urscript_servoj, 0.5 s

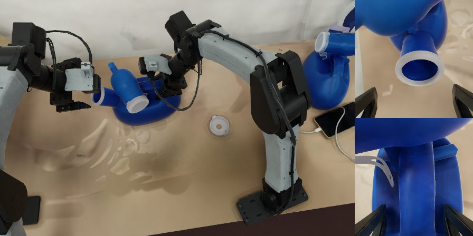R joints 13 119 95 -53 -38 -67, 411 -110 105, 4 64 -77, 100 -9 -2, 65. L joints -19 126 122 -69 26 88, 435 78 160, 9 -50 -86, -92 29 -27, 84. Camera 3 1 803, 38 -17 -91, -36 -93 3
servoj([0.2200, 2.0785, 1.6595, -0.9188, -0.6615, -1.1729]) # right
rq_move(87) # right
servoj([-0.3346, 2.2032, 2.1242, -1.2112, 0.4612, 1.5430]) # left
rq_move(38) # left

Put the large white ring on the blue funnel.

servoj([0.1873, 2.0374, 1.7358, -1.0381, -0.6763, -1.2017]) # right
rq_move(84) # right
servoj([-0.3136, 1.8415, 1.5924, -0.8788, 0.6827, 1.5053]) # left
rq_move(37) # left
